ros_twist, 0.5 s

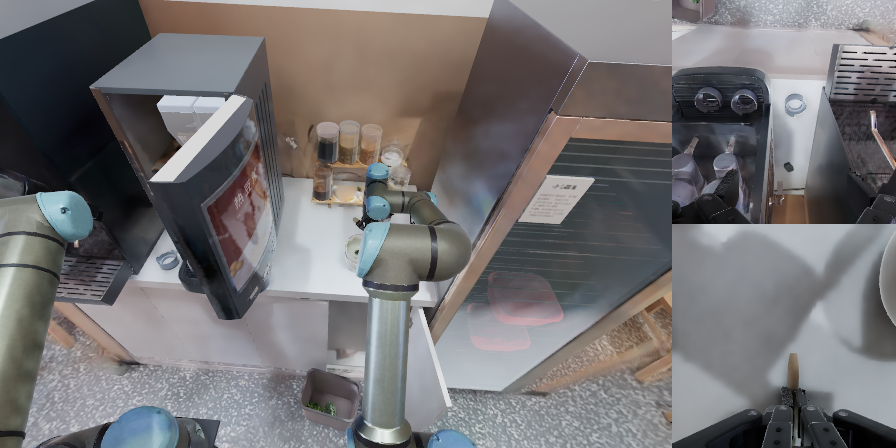R 771 -168 13, 0 0 -100, -57 82 0, 5. L 371 529 444, 51 1 -86, -2 100 0, 88. Camera -93 -59 969, 69 2 -73, 6 -100 3

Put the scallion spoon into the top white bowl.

right_twist: {linear: {x: -0.055, y: -0.014, z: 0.173}, angular: {x: -0.13, y: 0.09, z: 0.27}}
right_gripper: {position: 0.000}
left_twist: {linear: {x: 0.000, y: 0.000, z: 0.000}, angular: {x: 0.00, y: 0.00, z: 0.00}}
left_gripper: {position: 0.088}
